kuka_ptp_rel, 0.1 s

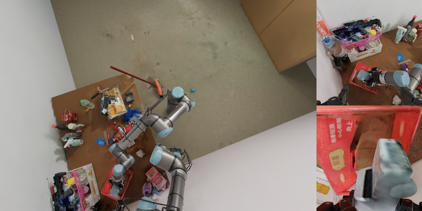R joints 138 -33 42 -134 -74 -16, 501 555 974, 18 60 -78, -94 34 5, 66. L joints -24 -91 -29 -138 65 -116, 370 529 1496, 46 0 -89, 1 -100 0, 87. Camera 162 122 2456, 1 -19 -98, -100 -5 0

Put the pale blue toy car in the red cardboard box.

R: PTP_REL {A1 0.10, A2 2.47, A3 -2.38, A4 -0.43, A5 0.49, A6 0.52}
R: GRIP(26.4)
L: GRIP(87.6)
